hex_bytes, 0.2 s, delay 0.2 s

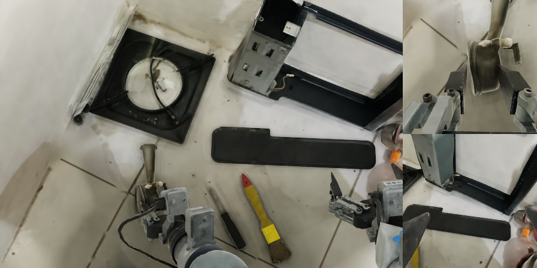R 266 953 211, -11 57 82, 99 -3 15, 101. L -98 1124 183, -43 72 54, 90 35 25, 32. Camera 1188, 0 96 27, 100 0 0

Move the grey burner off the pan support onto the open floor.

8008008008008008000007DC8218347FE8017FEFFF
